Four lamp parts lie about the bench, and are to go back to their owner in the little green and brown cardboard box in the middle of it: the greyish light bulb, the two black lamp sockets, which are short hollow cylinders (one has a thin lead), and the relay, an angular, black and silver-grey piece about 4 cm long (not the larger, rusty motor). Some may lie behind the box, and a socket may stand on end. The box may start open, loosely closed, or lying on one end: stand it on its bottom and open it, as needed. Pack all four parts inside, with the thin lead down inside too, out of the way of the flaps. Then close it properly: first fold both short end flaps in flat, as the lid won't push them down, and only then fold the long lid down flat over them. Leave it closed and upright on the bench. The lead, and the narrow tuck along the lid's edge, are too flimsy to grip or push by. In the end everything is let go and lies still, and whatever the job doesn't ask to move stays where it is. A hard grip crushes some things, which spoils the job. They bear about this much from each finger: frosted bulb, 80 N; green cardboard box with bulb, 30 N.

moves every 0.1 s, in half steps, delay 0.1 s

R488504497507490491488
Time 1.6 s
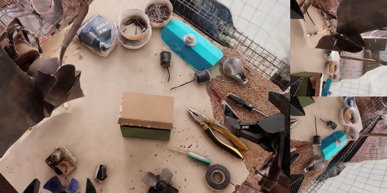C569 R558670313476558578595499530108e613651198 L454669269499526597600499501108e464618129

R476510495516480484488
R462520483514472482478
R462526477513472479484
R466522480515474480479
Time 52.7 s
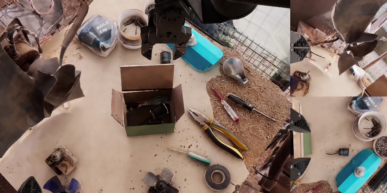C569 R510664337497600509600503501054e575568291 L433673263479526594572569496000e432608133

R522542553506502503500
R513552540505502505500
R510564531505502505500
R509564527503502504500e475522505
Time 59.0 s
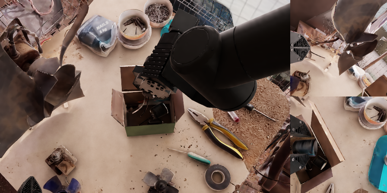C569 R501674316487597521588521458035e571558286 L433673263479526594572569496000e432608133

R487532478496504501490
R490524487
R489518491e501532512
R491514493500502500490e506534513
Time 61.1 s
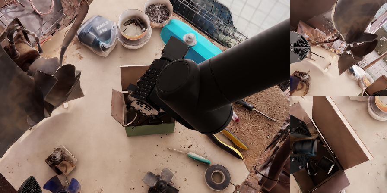C569 R497690312487597519586521453035e568576292 L433673263479526594572569496000e432608133

R495552505e497554508
R500550496
R498538500498502498490
R498534504
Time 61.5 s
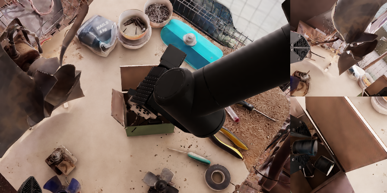C569 R496699313487597519585520452035e567584293 L433673263479526594572569496000e432608133

R500532502e500534502
R500526502e506532503
R500518498
R500514502
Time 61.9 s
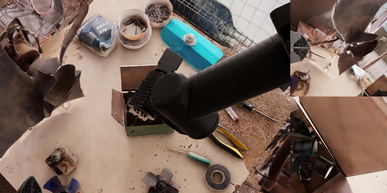C569 R496704313488597519586520452035e566588293 L433673263479526594572569496000e432608133

R500512504
R498514502
R500516502
R500516502
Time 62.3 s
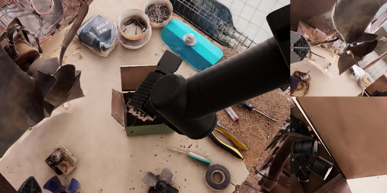C569 R495706314488597519585520452035e566590293 L433673263479526594572569496000e432608133

R502510500500502500514
R502506496500500500509
R504506497500500500506
R505506495
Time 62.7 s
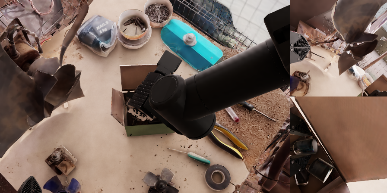C569 R495707314487597519585521452042e565591293 L433673263479526594572569496000e432608133

R505506495
R505506495
R505506495
R505504495
R504504497
R504504497
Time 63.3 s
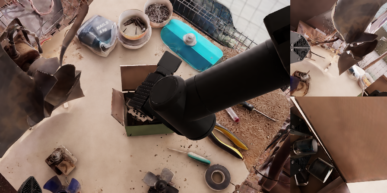C569 R495707314487597520585521452042e565591293 L433673263479526594572569496000e432608133

R504504497
R504504497
R504504497
R504504497
R504504497
R504504497
R504504497
R504504497
R504504497
R509458491
R516414486
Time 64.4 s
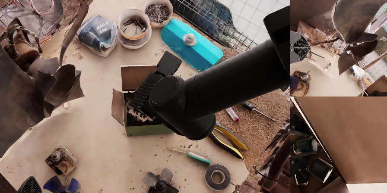C569 R497706312489598518585519451042e567588293 L433673263479526594572569496000e432608133

R510384499502502502500
R512380503503506504500
R529396512501520508507
R542412519499532510507
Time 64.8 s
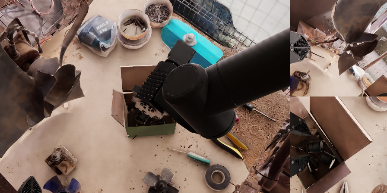C569 R502685310488598518581520445044e577578292 L433673263479526594572569496000e432608133

R551422524497536510511
R548424522497534512508
R549436528497534512510
R548448532499532510507
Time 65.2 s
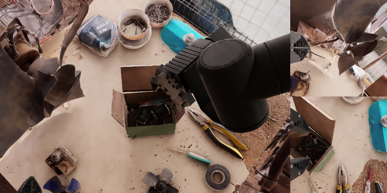C569 R513674313488598516565520427054e589573290 L433673263479526594572569496000e432608133

R529466526501520506505
R531478528499522508507
R546482536497530510506
R532486532499522506500
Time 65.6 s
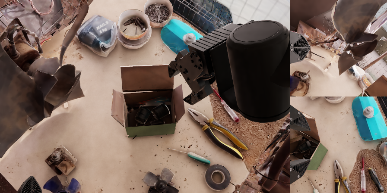C569 R522669317486598516549521415062e598573288 L433673263479526594572569496000e432608133

R530494534499520506507
R543504542499528508506
R539504541499524506500
R536508537497522506506
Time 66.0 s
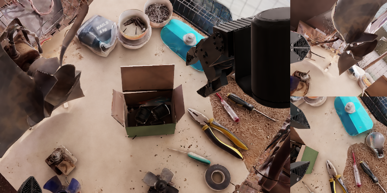C569 R532671324485598516532520407070e606576285 L433673263479526594572569496000e432608133

R543514544497526508505
R541514541499524506500
R540516539499524506500
R545520542497526506500
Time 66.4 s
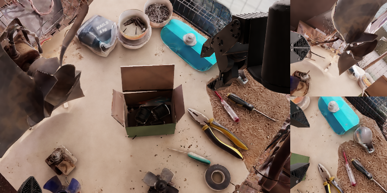C569 R540675330484598516515518403074e611580283 L433673263479526594572569496000e432608133

R545520540497524506500
R543522540499524506505
R547526540499526506505
R548528538497524506500
